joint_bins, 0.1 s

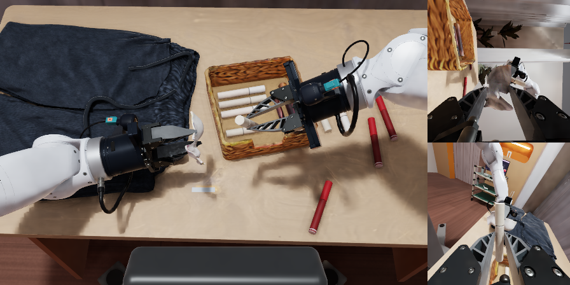R joints 17 -52 -60 -82 74 -49 44, 402 -50 205, -13 91 -39, 91 26 32, 14. L joints 34 -43 16 -70 -128 33 -65, 396 47 153, 14 -98 12, -1 12 99, 38. Camera 8 3 851, 48 1 -88, 0 -100 -1

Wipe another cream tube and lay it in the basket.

120 128 133 133 144 128 139 0 128 127 128 128 127 127 130 0
